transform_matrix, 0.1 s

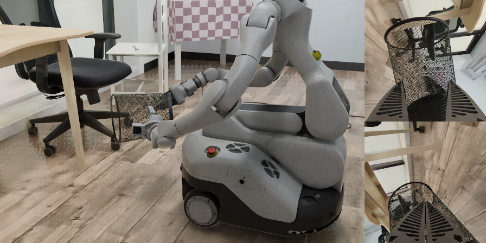R 574 -120 383, 64 64 -42, -49 -7 -87, 0. L 500 82 401, 58 -81 -12, -2 -16 99, 105. Camera -302 1663 1040, 35 -87 -34, -93 -38 0
right matrix: 0.587 -0.493 0.642 0.574 -0.763 -0.070 0.643 -0.120 -0.272 -0.867 -0.417 0.383; gripper: 0.000
left matrix: 0.817 -0.017 0.576 0.500 0.567 -0.157 -0.809 0.082 0.104 0.988 -0.118 0.401; gripper: 0.105

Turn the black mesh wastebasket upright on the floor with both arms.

right matrix: 0.611 -0.477 0.632 0.568 -0.740 -0.060 0.670 -0.100 -0.282 -0.877 -0.389 0.390
left matrix: 0.850 -0.205 0.485 0.503 0.438 -0.237 -0.867 0.093 0.293 0.950 -0.112 0.408; gripper: 0.103
